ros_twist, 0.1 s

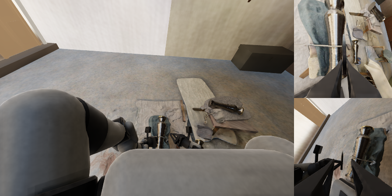R 392 -131 491, 71 61 -36, 28 -71 -65, 40. L 395 -21 398, 48 -62 -62, -23 -77 60, 10. Base. Camera 64 60 1202, 70 0 -71, 0 -100 1

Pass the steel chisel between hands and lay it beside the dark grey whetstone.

right_twist: {linear: {x: 0.005, y: -0.002, z: 0.011}, angular: {x: 0.00, y: 0.00, z: 0.00}}
right_gripper: {position: 0.040}
left_twist: {linear: {x: 0.030, y: -0.074, z: 0.107}, angular: {x: -0.46, y: -0.41, z: -0.29}}
left_gripper: {position: 0.003}
cmd_vel: {linear: {x: 0.000, y: 0.000}, angular: {z: 0.00}}
